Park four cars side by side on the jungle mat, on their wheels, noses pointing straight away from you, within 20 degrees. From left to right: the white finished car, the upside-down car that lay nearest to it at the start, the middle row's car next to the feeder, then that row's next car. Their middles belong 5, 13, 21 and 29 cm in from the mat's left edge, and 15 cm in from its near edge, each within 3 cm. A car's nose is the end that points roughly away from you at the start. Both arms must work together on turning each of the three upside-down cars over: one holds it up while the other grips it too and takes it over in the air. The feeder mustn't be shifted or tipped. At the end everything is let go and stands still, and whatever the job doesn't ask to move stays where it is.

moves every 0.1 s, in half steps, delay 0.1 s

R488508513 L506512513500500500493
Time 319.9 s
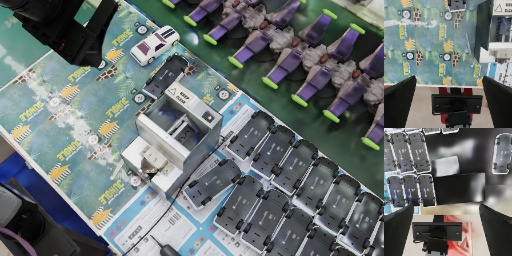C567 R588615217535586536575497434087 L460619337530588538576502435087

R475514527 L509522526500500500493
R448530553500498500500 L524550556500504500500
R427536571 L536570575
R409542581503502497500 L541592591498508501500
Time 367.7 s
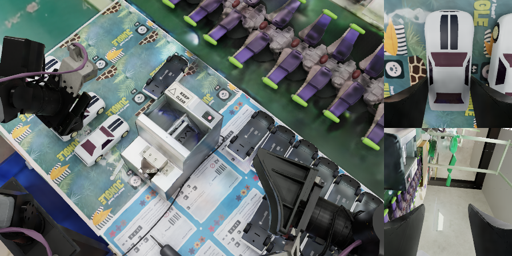C567 R523634291410500544494401486057 L437686336531587538575503434052

hold
hold
L502500499500500497517
L502500499499500498517
L502500499499500498513
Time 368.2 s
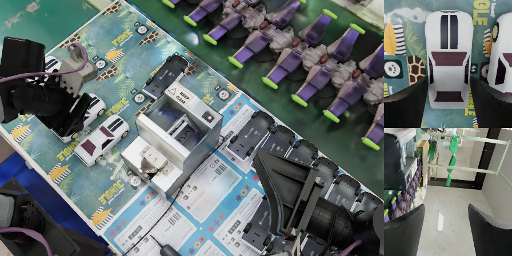C567 R523634291410500544494401486057 L437687336531587538575502434061

hold
hold
hold
L500480503
L501462504
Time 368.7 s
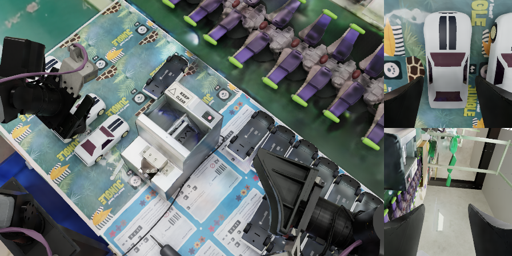C567 R523634291410500544494401486057 L438687336532587537575502433068

L511414522
L522370547510498499500
L564370571511496501500
L599394581508492503500
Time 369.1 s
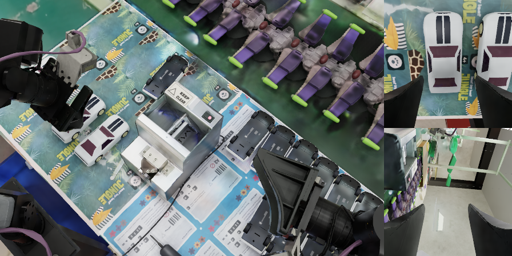C567 R523634291410500544494401486057 L440675337532589534574499433068

L622444580499486508500
L623478576494478511500
L625498577493474514500
L626506579495472512500
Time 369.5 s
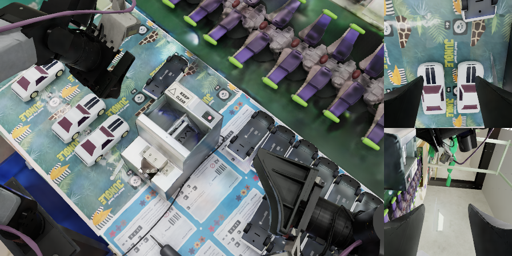C567 R523634291410500544494401486057 L462668349531590531573499432068

L615512572499472511500
L603516564501474510500
L571512549502478509500
L551508541504484507500
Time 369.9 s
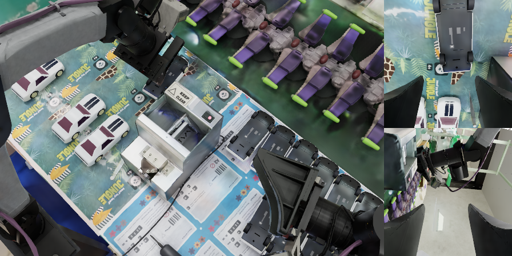C567 R523634291410500544494401486057 L482673358523593528578499438068

L523496527505488506500
L513488521507492505500
L505486515508494503500
L502488514508496503500
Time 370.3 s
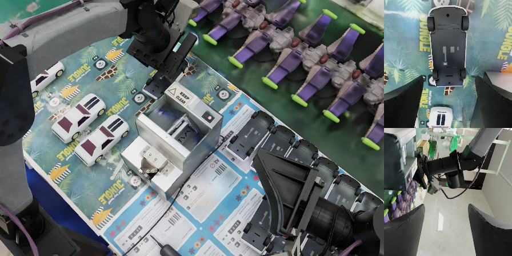C567 R523634291410500544494401486057 L487675361521594528581499442068

L503488513507496505500
L503488513508498503500
L502490511505498503500
L500496506
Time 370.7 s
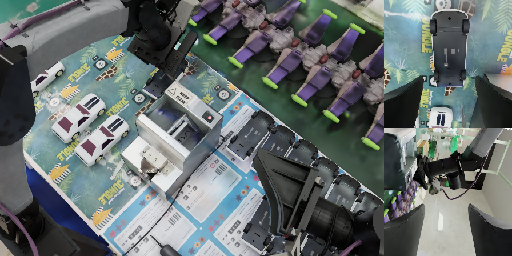C567 R523634291410500544494401486057 L487674362520593530582501442068

L500498506
hold
hold
hold
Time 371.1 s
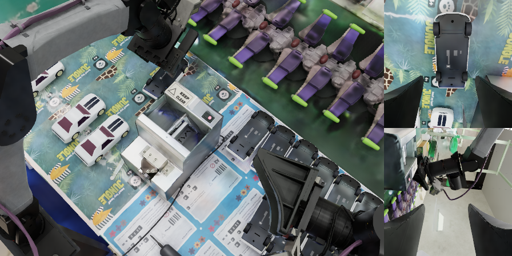C567 R523634291410500544494401486057 L487673363519593531582503443068

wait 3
L503516497
L506532498
L506548495500498500500
L498564489
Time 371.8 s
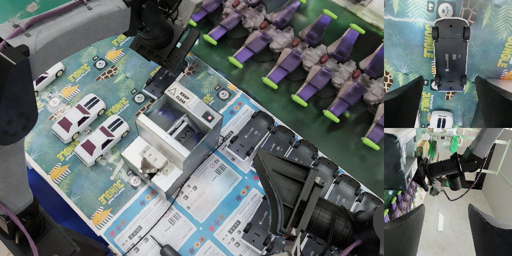C567 R523634291410500544494401486057 L489674364520592533582503443068

L491566484494498505500
L488560486494498505500
L488548486495498504500
L490542488
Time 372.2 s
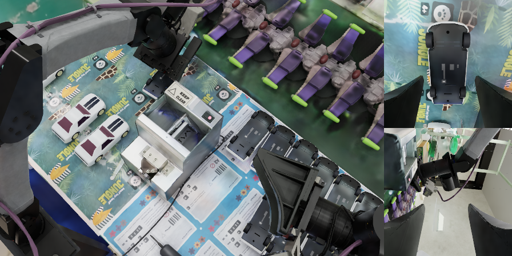C567 R523634291410500544494401486057 L489681364520592533582502443068

L488534486
L487528488
L488522489
L491520489
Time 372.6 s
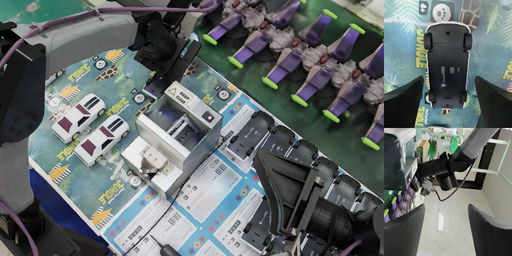C567 R523634291410500544494401486057 L489683363520592533583502444068

L489520491
L489520491
L492516491
L493510495
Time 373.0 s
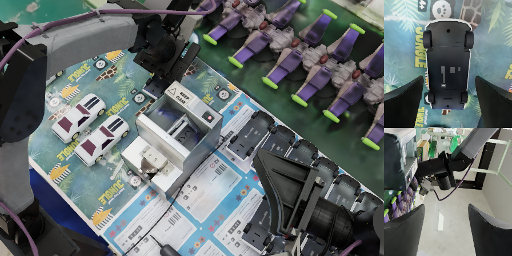C567 R523634291410500544494401486057 L488685362519593532583502444068

L497504497
hold
hold
hold
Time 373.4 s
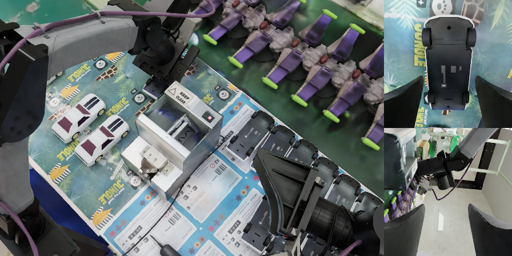C567 R523634291410500544494401486057 L488686362518593531583503444068

hold
L500498500500500500469
L500498500500500500469
L500498500500500500483
L500498500500500500486
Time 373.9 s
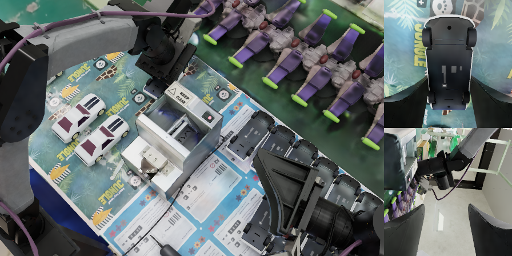C567 R523634291410500544494401486057 L488686362518593531583503444052

L500498500500500500485
L500498500500500500485
L495480504
L490460506500502500490
L485412507502508499490
L486364515507514496490
L498320513515528490490
